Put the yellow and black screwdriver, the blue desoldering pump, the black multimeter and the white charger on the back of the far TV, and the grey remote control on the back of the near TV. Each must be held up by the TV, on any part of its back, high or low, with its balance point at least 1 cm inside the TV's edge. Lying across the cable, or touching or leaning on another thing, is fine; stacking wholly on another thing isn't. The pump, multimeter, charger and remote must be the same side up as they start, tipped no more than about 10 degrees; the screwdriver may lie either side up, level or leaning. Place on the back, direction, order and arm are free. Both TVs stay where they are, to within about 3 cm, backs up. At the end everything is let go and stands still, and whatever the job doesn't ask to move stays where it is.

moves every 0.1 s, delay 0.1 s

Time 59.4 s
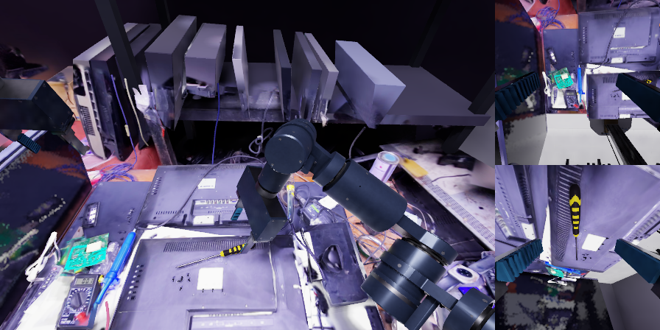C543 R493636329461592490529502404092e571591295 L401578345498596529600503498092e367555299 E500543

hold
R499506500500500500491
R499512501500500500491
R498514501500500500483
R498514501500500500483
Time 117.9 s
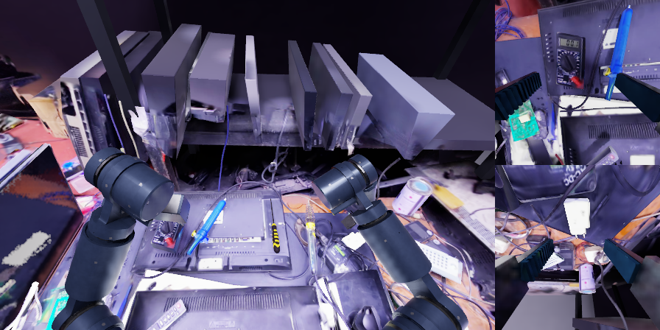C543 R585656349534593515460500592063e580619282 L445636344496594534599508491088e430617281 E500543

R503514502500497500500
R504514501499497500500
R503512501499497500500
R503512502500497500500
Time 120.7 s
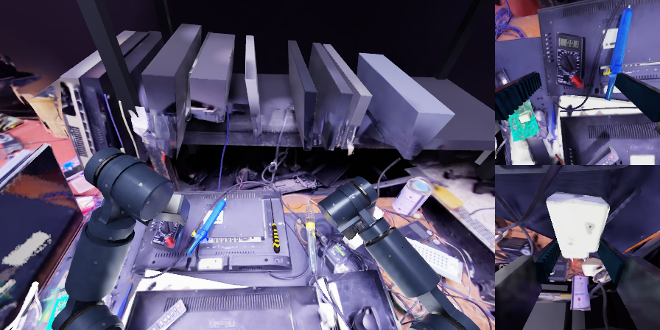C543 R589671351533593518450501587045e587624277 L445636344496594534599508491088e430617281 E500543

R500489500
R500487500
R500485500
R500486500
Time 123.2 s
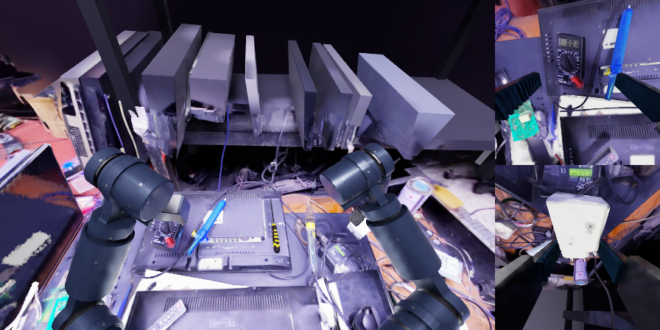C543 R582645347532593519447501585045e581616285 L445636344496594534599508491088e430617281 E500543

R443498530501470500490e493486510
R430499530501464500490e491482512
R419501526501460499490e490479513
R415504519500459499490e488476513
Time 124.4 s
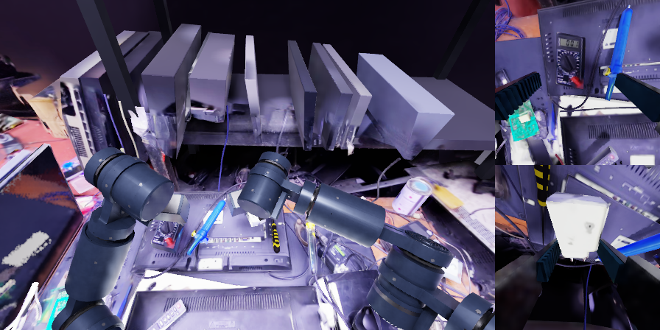C543 R502652364488593535407502463045e568592297 L445636344496594534599508491088e430617281 E500543

R496501500e500498500
hold
hold
hold
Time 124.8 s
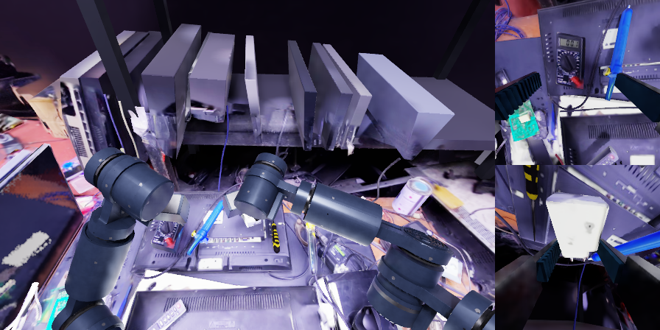C543 R499652363486593535408502460044e567591297 L445636344496594534599508491088e430617281 E500543

hold
R499505500
R499511500
R500514500
R500515501
R499514501
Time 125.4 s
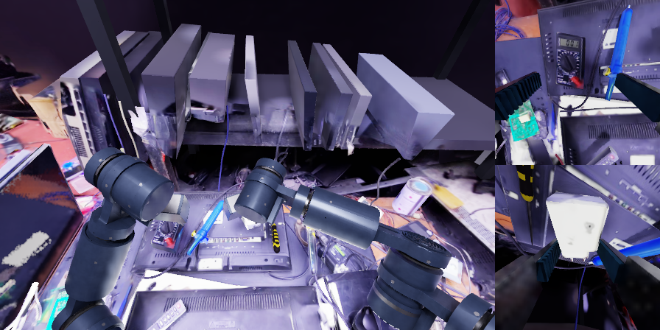C543 R499656364486593535408501460044e567592296 L445636344496594534599508491088e430617281 E500543

R499513500
R499511500
R500508500
R500505500
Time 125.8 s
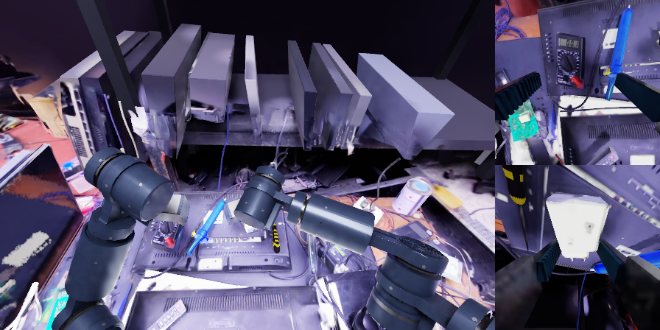C543 R499661364486593535408501460044e566594295 L445636344496594534599508491088e430617281 E500543

R500504500
R500502500500499500514
R500500500499499500514
R500500500500500500505
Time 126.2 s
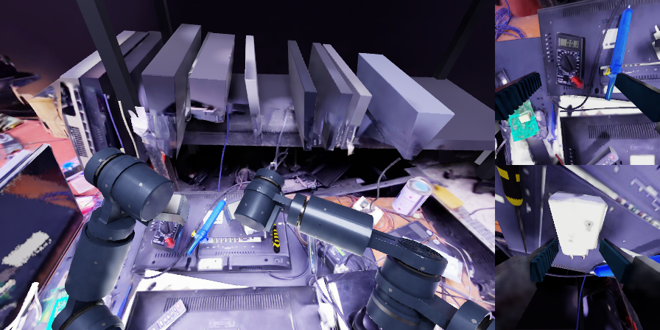C543 R499663364486593535408502460055e566594294 L445636344496594534599508491088e430617281 E500543

hold
hold
hold
R500494500
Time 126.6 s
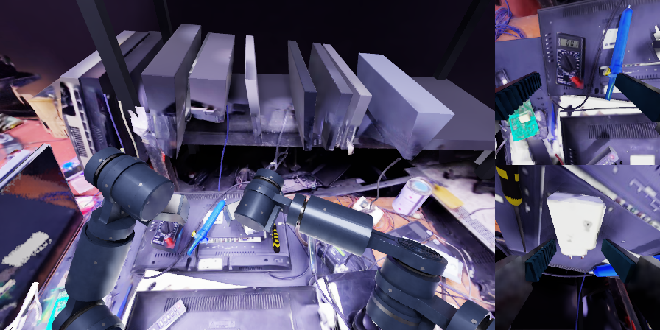C543 R499663364486593535409501459058e566594294 L445636344496594534599508491088e430617281 E500543

R500488500
R500485500
R500485500
R500490500
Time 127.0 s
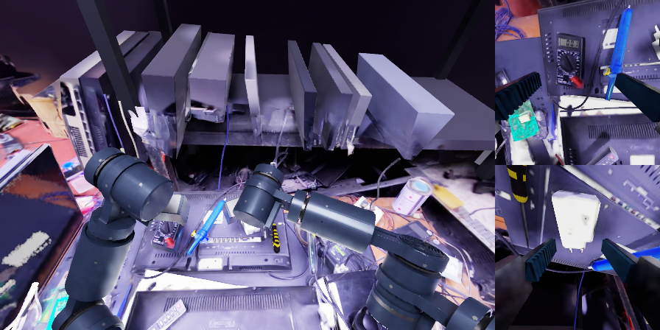C543 R499658364486593535409502459058e566593295 L445636344496594534599508491088e430617281 E500543

R500490500500500500534
R500487500500500500534
R500486500500500500517
R500486501
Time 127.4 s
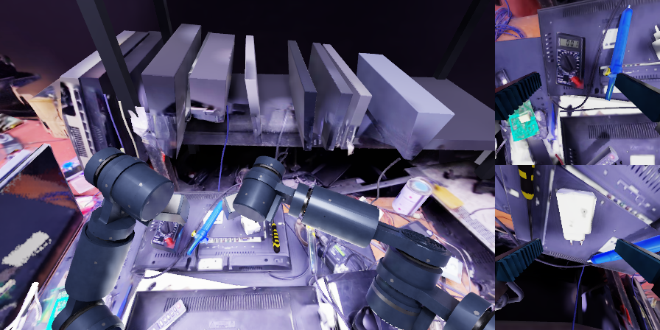C543 R499653364486593535409502459092e566591297 L445636344496594534599508491088e430617281 E500543

R500486501
R500486500
R500485500
R500489500
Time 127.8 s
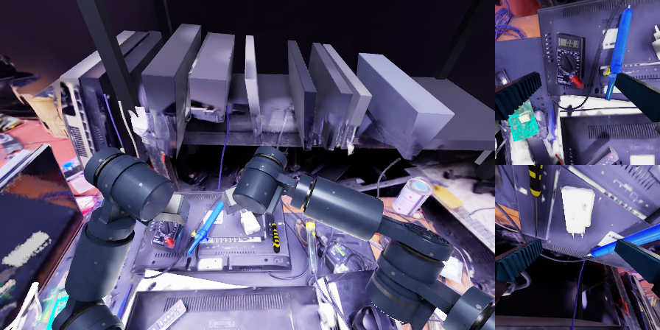C543 R499647364487593535409502459092e567588298 L445636344496594534599508491088e430617281 E500543

R500496500
hold
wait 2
R498496495e500500500
R494485481e500501499
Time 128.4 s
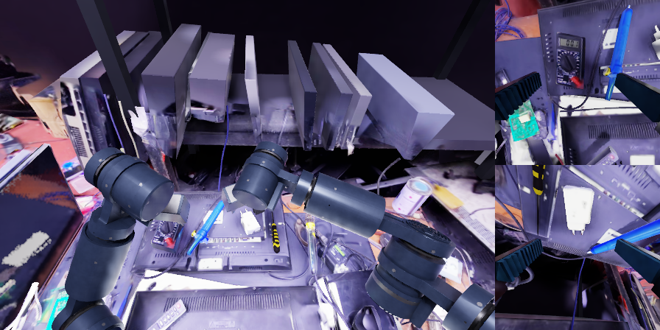C543 R499645364486593535409502459092e567587298 L445636344496594534599508491088e430617281 E500543

R491474466501500499500e499502499
R493468461503501499500e498502498
R497469466504502499500e499503498
R500479478503501500500e499502499
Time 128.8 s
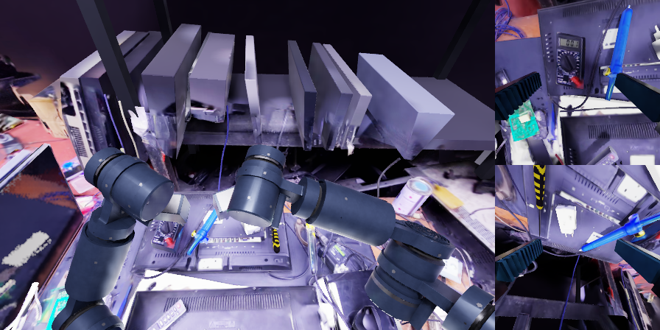C543 R496634350488592538408504461092e567588298 L445636344496594534599508491088e430617281 E500543

R502493492e501501500
hold
hold
hold
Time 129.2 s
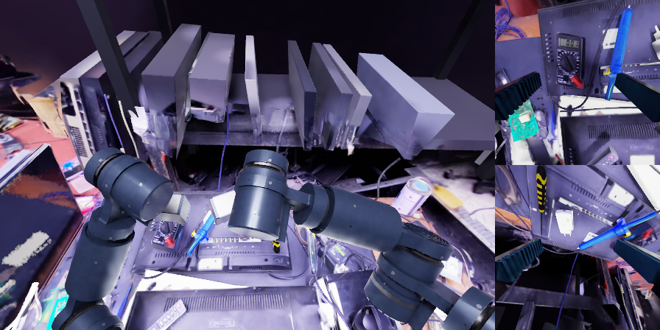C543 R496630346487591539408504461092e567588298 L445636344496594534599508491088e430617281 E500543

hold
hold
hold
hold
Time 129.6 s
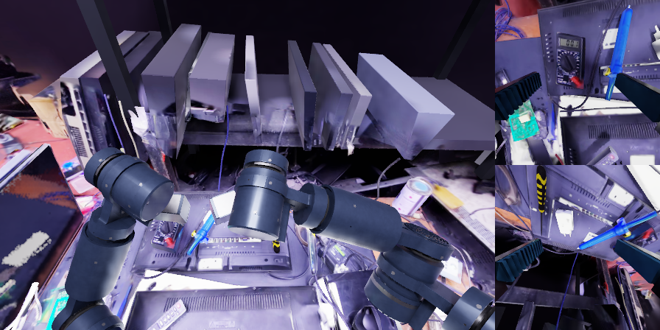C543 R496630346487591539408504461092e567588298 L445636344496594534599508491088e430617281 E500543

hold
hold
hold
hold
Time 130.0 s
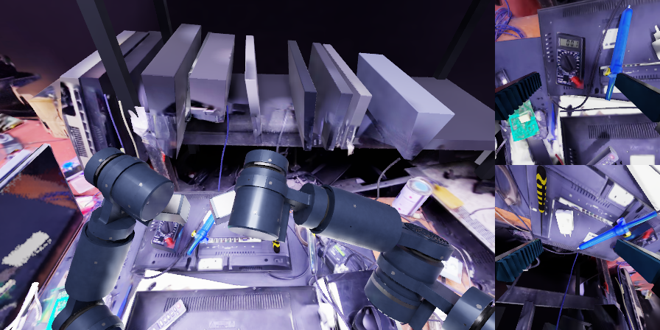C543 R496630346487591539408504461092e567588298 L445636344496594534599508491088e430617281 E500543

hold
hold
hold
hold
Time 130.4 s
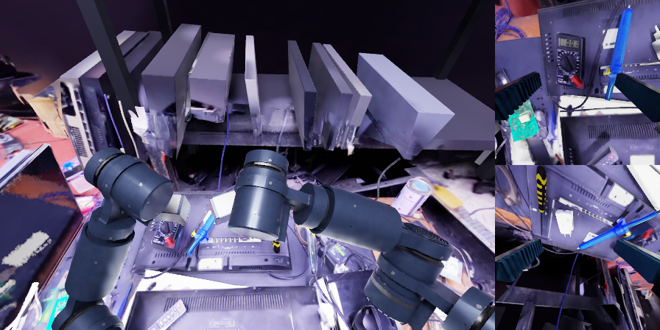C543 R496630346487591539408504461092e567588298 L445636344496594534599508491088e430617281 E500543

done
